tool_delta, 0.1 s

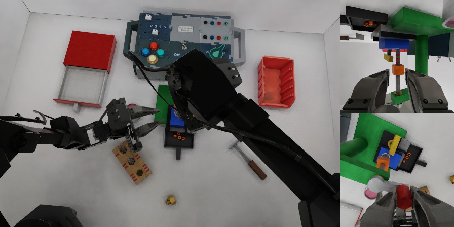R 39 553 182, 3 100 -1, 33 -2 -94, 18. L -26 668 195, 89 27 36, -37 0 93, 26. Camera 774, 1 96 29, 100 -1 0

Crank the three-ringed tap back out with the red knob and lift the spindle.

R486495504502498498482 L500500500500500500501
